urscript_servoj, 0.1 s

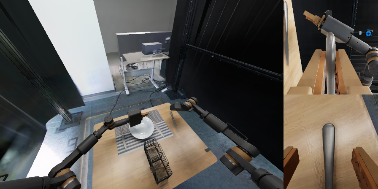R joints 155 -84 42 57 30 -67 -144, 715 -305 80, 48 13 -87, 3 -99 -14, 39. L joints -118 -101 121 -71 -87 34 -2, 605 -42 160, 38 -92 -1, 1 -1 100, 6. Base. Camera 145 -1 741, 77 0 -64, 0 -100 0
servoj([2.6972, -1.4585, 0.7384, 0.9941, 0.5230, -1.1613, -2.5194]) # right
rq_move(116) # right
servoj([-2.0529, -1.7701, 2.1168, -1.2373, -1.5209, 0.6002, -0.0379]) # left
rq_move(235) # left
set_base([0.000, 0.000, 0.0000])

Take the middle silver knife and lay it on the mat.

servoj([2.6957, -1.4591, 0.7384, 0.9999, 0.5187, -1.1698, -2.5136]) # right
rq_move(114) # right
servoj([-2.0529, -1.7701, 2.1168, -1.2374, -1.5208, 0.6002, -0.0387]) # left
rq_move(255) # left
set_base([0.000, 0.000, 0.0002])
